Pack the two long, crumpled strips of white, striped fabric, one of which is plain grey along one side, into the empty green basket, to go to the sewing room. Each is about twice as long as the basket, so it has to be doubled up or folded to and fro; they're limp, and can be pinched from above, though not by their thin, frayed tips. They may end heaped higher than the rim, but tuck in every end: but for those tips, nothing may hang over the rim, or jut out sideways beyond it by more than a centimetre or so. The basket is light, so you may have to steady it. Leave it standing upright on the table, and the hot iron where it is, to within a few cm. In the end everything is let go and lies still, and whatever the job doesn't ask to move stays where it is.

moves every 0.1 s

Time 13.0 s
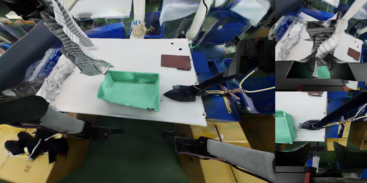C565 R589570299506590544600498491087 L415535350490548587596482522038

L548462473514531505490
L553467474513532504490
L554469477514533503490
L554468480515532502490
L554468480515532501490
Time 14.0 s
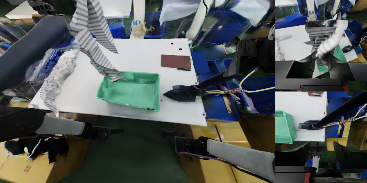C565 R589570299506590544600498491087 L448531339547542578588486454038

L555466472517531498490
L554470471516529498490
L547475475514525498490
L545478474513522497490
L544481473513521496490
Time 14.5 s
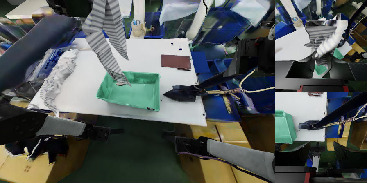C565 R589570299506590544600498491087 L466531332568539563571488430038

L547482470513521495490
L534475473514516495490
L533468472515516493490
L535468470516516493490
L542473466514519493490
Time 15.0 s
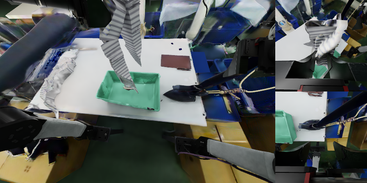C565 R589570299506590544600498491087 L480534326578538550557489419038

L533474470513516493490
L532473472513516492490
L534474471513516492490
L539474467513518492490
L532472470513516492490
